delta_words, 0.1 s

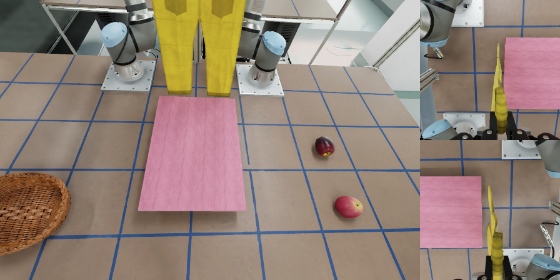R -129 120 642, 14 99 0, -2 0 100, 11. L 92 121 642, -14 99 0, 2 0 -100, 11. Camera 706, 5 87 50, 100 -6 0

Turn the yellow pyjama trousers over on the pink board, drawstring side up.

R right 2 down 4 near 68 tipaway 0 close 11 L right 1 down 4 near 68 close 11
